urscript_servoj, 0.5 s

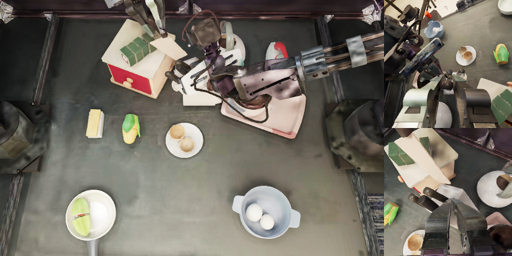R joints 1 10 20 -60 47 97, 134 -12 148, 64 41 -65, 53 -85 0, 0. L joints 42 13 -7 -45 92 -37, 152 71 254, -59 -43 -68, -4 86 -51, 13. Camera -305 7 779, 40 -2 -92, -1 -100 1
servoj([0.0106, 0.1758, 0.3484, -1.0524, 0.8216, 1.6880]) # right
rq_move(255) # right
servoj([0.7326, 0.2256, -0.1176, -0.7796, 1.6044, -0.6399]) # left
rq_move(204) # left

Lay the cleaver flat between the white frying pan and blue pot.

servoj([0.0062, 0.1868, 0.3493, -1.0306, 0.8274, 1.6779]) # right
servoj([0.7438, 0.1984, -0.1721, -0.7733, 1.6602, -0.6848]) # left
rq_move(255) # left
